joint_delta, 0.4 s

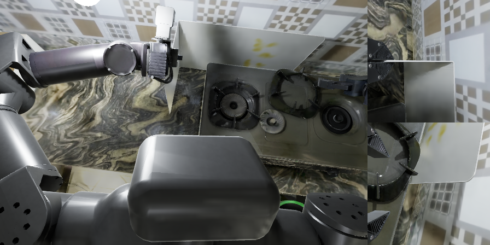R joints -36 -85 42 -87 -73 37 18, 513 -528 266, 60 16 -79, 25 -97 -1, 86. L joints -89 46 -95 -116 129 14 70, 528 93 326, 61 -4 -79, -8 -100 -1, 3. Camera 86 10 959, 28 2 -96, 9 -100 0

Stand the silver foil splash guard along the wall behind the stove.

R494507498509507506506501 L509468499511497483512497
